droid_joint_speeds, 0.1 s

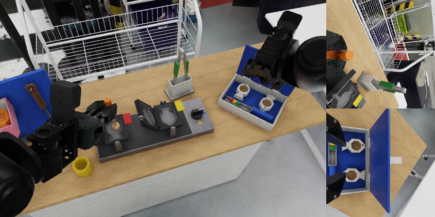R joints -108 -56 119 -103 -161 -12 -78, 546 -363 237, 29 -37 -88, -79 -62 0, 53. L joints -40 47 -32 -116 73 57 13, 572 95 271, 68 -53 -51, -61 -79 0, 16. Camera 155 77 835, 53 -17 -83, -30 -95 0

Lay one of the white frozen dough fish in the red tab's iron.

[0.01, 0.01, -0.01, -0.01, -0.04, 0.01, 0.00, 0.44, 0.00, 0.00, 0.00, -0.01, 0.01, 0.00, 0.00, 1.00]
